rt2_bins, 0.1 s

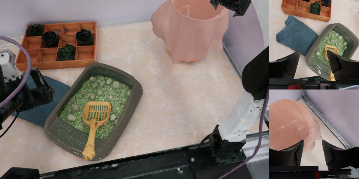R 421 -426 289, 56 -45 -70, -67 -74 -6, 61. L 246 243 209, 82 -12 -56, -2 -98 19, 89. Camera -113 4 716, 52 -10 -85, -19 -98 0

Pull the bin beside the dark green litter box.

0 128 128 128 127 128 128 82 128 128 128 128 128 128 1
